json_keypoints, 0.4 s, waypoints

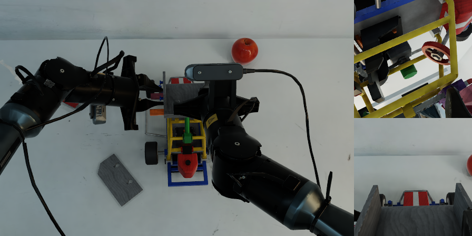R 441 -43 245, 90 4 -44, 4 -100 -1, 5. L 461 62 188, 34 -70 -63, 89 3 45, 21. Camera 97 23 684, 53 0 -85, -1 -100 0
{"right": {"points": [333.1, -47.5, 298.2, 440.2, -30.6, 245.3, 441.1, -55.5, 245.1]}, "left": {"points": [421.1, 145.8, 263.3, 479.8, 62.2, 197.0, 443.2, 61.0, 178.8]}}

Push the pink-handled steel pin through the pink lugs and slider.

{"right": {"points": [333.1, -47.9, 298.6, 439.9, -23.5, 245.6, 441.5, -64.2, 245.6]}, "left": {"points": [421.5, 146.5, 263.6, 480.4, 63.1, 197.3, 443.7, 61.9, 178.9]}}
